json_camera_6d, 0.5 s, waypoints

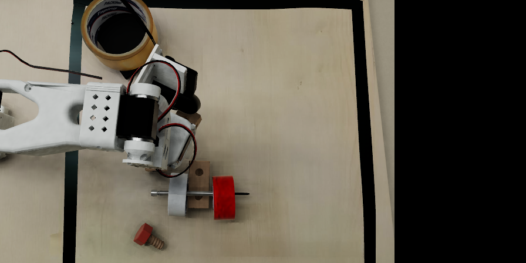R -29 16 479, 6 14 99, -89 -44 12, 26. Camera 549, -1 -14 -99
{"arm": {"position": [-0.029, 0.016, 0.479], "rotation": [-0.455, 0.885, -0.102, -0.889, -0.443, 0.118], "gripper": 0.026}}

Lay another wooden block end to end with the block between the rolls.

{"arm": {"position": [-0.007, 0.010, 0.504], "rotation": [-0.137, 0.981, -0.135, -0.989, -0.128, 0.074], "gripper": 0.000}}
